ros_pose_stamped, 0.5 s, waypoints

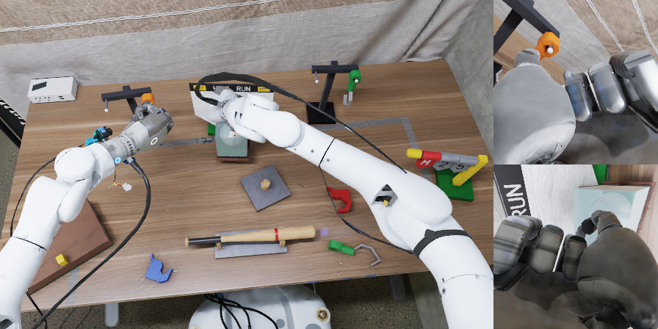R 709 32 177, 35 -44 -83, -81 -59 -3, 17, tips -46 -147 237, -45 -173 238, -21 -138 141, 0 -139 138, 20 -145 131. L 717 242 240, 97 13 -21, 14 -99 0, 47, tips -55 133 237, -54 189 237, -21 140 139, 0 142 135, 20 148 127. Camera 115 69 1030, 47 -6 -88, -13 -99 0
right_pose: {position: {x: 0.7086, y: 0.0324, z: 0.1773}, orientation: {x: 0.850, y: -0.438, z: 0.268, w: 0.119}}
right_gripper: {position: 0.0169}
right_thumb: {thumb_x: -0.0457, thumb_y: -0.1472, thumb_z: 0.2368}
right_index: {index_x: -0.0449, index_y: -0.1729, index_z: 0.2376}
right_middle: {middle_x: -0.0206, middle_y: -0.1377, middle_z: 0.1409}
right_ring: {ring_x: 0.0003, ring_y: -0.1391, ring_z: 0.1379}
right_little: {little_x: 0.0200, little_y: -0.1450, little_z: 0.1307}
left_pose: {position: {x: 0.7165, y: 0.2422, z: 0.2398}, orientation: {x: -0.776, y: -0.054, z: -0.627, w: 0.043}}
left_gripper: {position: 0.0470}
left_thumb: {thumb_x: -0.0555, thumb_y: 0.1327, thumb_z: 0.2367}
left_index: {index_x: -0.0539, index_y: 0.1891, index_z: 0.2368}
left_middle: {middle_x: -0.0206, middle_y: 0.1399, middle_z: 0.1394}
left_ring: {ring_x: 0.0002, ring_y: 0.1417, ring_z: 0.1355}
left_little: {little_x: 0.0195, little_y: 0.1478, little_z: 0.1271}

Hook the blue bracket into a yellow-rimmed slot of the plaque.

right_pose: {position: {x: 0.7075, y: 0.0323, z: 0.1752}, orientation: {x: 0.851, y: -0.435, z: 0.269, w: 0.118}}
right_gripper: {position: 0.0396}
right_thumb: {thumb_x: -0.0508, thumb_y: -0.1373, thumb_z: 0.2400}
right_index: {index_x: -0.0473, index_y: -0.1807, index_z: 0.2397}
left_pose: {position: {x: 0.6807, y: 0.2328, z: 0.2230}, orientation: {x: -0.783, y: -0.212, z: -0.578, w: 0.087}}
left_gripper: {position: 0.0715}
left_thumb: {thumb_x: -0.0595, thumb_y: 0.1220, thumb_z: 0.2369}
left_index: {index_x: -0.0589, index_y: 0.2021, index_z: 0.2368}
